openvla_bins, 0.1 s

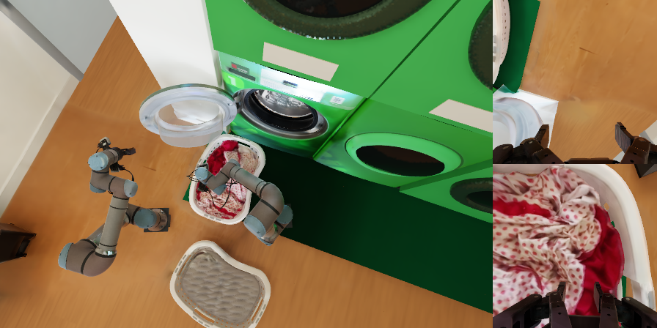R -248 119 1833, 2 21 98, -93 -36 10, 43. L -685 -81 1540, -2 -24 97, -100 5 0, 87. Camera 2087, 0 -24 -97

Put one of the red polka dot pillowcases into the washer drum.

127 130 137 128 128 128 122 128 128 128 128 128 128 254
